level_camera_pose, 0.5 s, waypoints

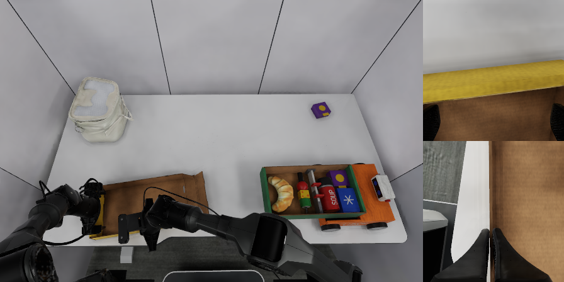R -200 815 144, -40 92 -2, -16 -5 99, 3. L -345 813 202, 6 99 15, -12 -14 98, 99. Camera 856, 0 87 49, 100 0 0
R450704286460592498484495599003 L414703300506599515488486598099

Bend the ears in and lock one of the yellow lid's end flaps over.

R453710285467594496484499599000 L413704301499600500489499599099
